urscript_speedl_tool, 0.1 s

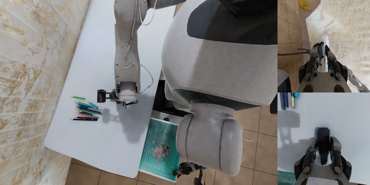R -136 832 106, -37 93 0, -2 0 100, 39. L 204 838 -332, -91 12 -40, -14 -99 4, 2. Camera 851, 0 99 15, 100 0 0

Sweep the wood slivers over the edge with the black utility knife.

speedl(in_tool([-0.002, -0.124, -0.006, 0.20, 0.10, -0.37]), a=5) # right
rq_move(174) # right
speedl(in_tool([0.000, 0.000, 0.000, 0.00, 0.00, 0.00]), a=5) # left
rq_move(255) # left
